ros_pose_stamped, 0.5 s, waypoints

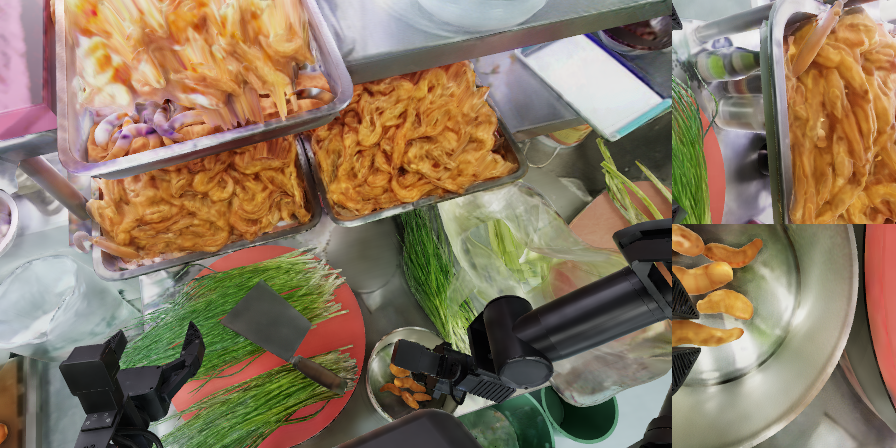R 225 -215 68, 27 13 -95, 81 -57 15, 19. L 378 218 338, 81 -15 -57, -17 -99 2, 103. Camera 145 -2 1029, 42 -13 -90, -29 -96 0
right_pose: {position: {x: 0.2246, y: -0.2149, z: 0.0684}, orientation: {x: 0.872, y: 0.465, z: 0.152, w: 0.005}}
right_gripper: {position: 0.0186}
left_pose: {position: {x: 0.3781, y: 0.2183, z: 0.3377}, orientation: {x: 0.882, y: -0.070, z: 0.463, w: 0.046}}
left_gripper: {position: 0.1030}

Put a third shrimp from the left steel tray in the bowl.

right_pose: {position: {x: 0.2288, y: -0.2126, z: 0.0518}, orientation: {x: 0.872, y: 0.466, z: 0.152, w: 0.006}}
right_gripper: {position: 0.0145}
